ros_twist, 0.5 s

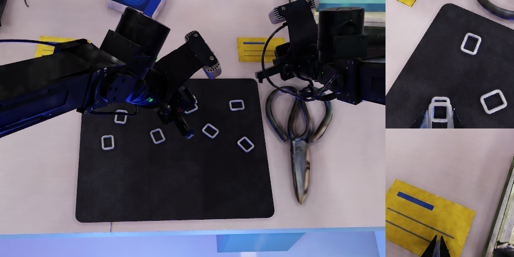R 507 -221 13, 67 28 -69, 38 -93 0, 0. L 399 -47 40, 28 -55 -78, -89 -45 0, 18. Camera 4 -7 703, 46 -7 -89, -4 -100 5

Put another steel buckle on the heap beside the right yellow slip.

right_twist: {linear: {x: 0.000, y: 0.001, z: 0.000}, angular: {x: 0.00, y: 0.00, z: 0.01}}
right_gripper: {position: 0.000}
left_twist: {linear: {x: 0.149, y: -0.006, z: -0.009}, angular: {x: 0.01, y: 0.02, z: 0.18}}
left_gripper: {position: 0.000}
